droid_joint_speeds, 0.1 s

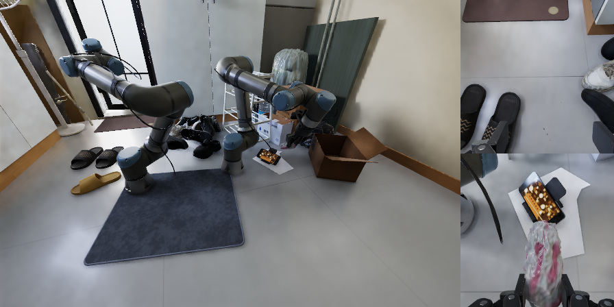R joints -62 -102 113 -79 -83 -153, -175 -564 231, 41 4 -91, -1 -100 -5, 37. L joints -46 -54 -110 -84 73 41, 375 345 425, 49 3 -87, 0 -100 -3, 88. Camera -847 3 700, 80 -25 -54, -30 -95 0

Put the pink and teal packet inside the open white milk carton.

[0.61, -0.36, -0.10, 0.00, -0.09, 0.29, 1.00, 0.00, 0.00, 0.00, 0.00, 0.00, 0.00, 0.00]
